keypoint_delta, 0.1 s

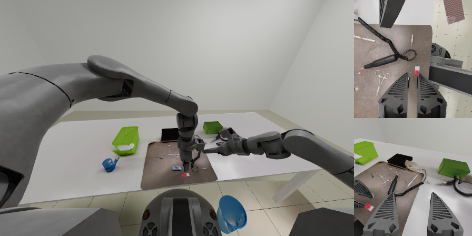R 225 496 467, -36 71 61, 86 0 51, 118. L 51 557 367, 2 100 0, 16 0 -99, 31. Base. Camera 609, 0 50 87, 100 0 0

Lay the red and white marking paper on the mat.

R500500500 L502501495500501497500500506 B500500500
